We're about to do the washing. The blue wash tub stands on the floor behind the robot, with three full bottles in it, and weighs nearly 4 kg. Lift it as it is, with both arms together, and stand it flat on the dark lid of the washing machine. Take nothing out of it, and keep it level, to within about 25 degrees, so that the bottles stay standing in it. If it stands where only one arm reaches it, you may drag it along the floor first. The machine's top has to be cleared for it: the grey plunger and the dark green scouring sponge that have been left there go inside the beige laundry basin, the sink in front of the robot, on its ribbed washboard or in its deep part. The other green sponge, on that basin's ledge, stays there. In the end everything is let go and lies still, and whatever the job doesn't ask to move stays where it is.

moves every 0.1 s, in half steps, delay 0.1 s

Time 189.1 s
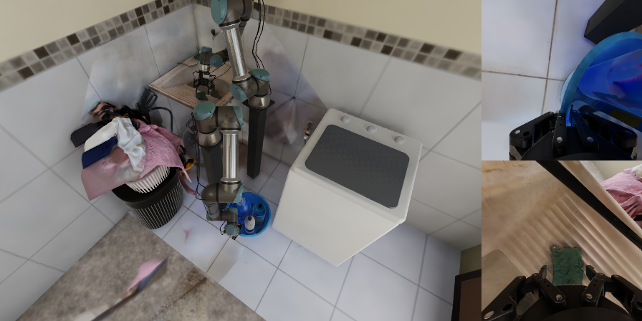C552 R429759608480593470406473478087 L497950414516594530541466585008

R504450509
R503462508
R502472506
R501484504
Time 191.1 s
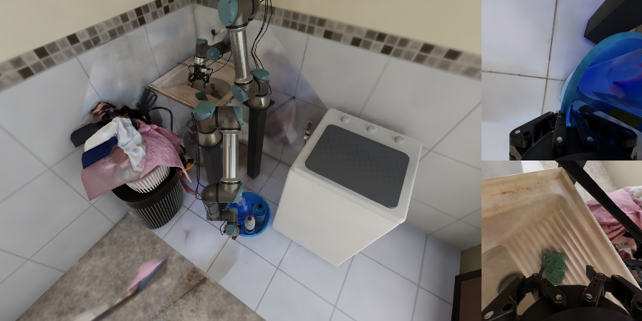C552 R423741601481594473414471459087 L497950414516594530541466585008

R448316305530412528500
R468364351523436521500
R482328306528420527500
R493368349522438522500
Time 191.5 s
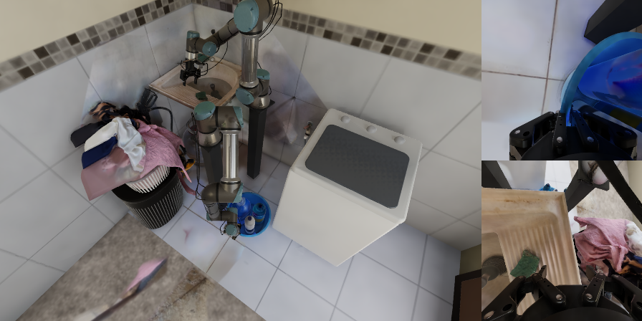C552 R416721580479595478436470429087 L497950414516594530541466585008

R514326296526420528500
R518364342520438523500
R550324292524418532500
R546364340518438524500
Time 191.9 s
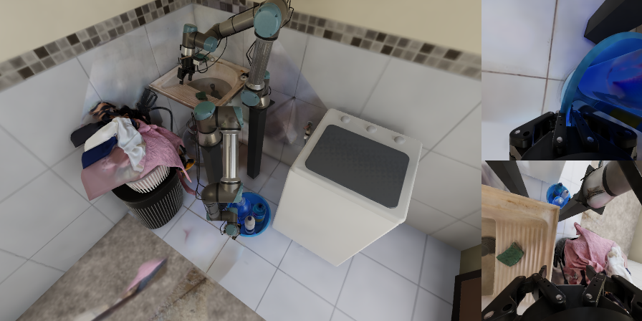C552 R416705561476595481460472413087 L497950414516594530541466585008

R583328299522420533500
R572368347517438525500
R614336317519422533500
R595374361515442526500
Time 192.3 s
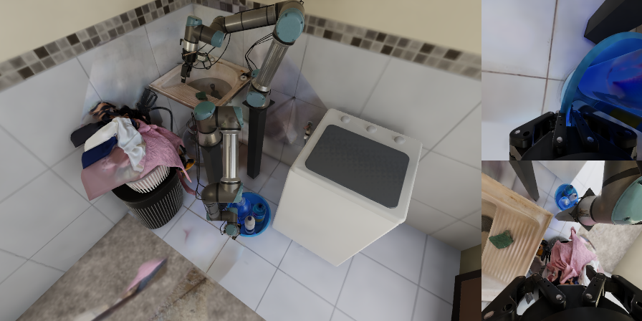C552 R423684537469593480494478403087 L497950414516594530541466585008

R637350340518428531500
R670336337519422536500
R645368371514436529500
R666366378514432532500
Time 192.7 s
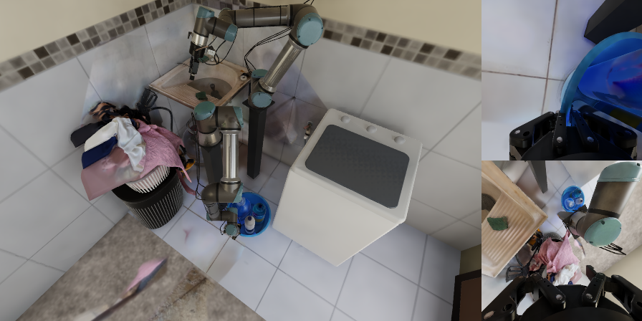C552 R438666518464590477525486404087 L497950414516594530541466585008

R670376398511436531500
R665388415510440529500
R636412437508452523500
R596440460505468516500
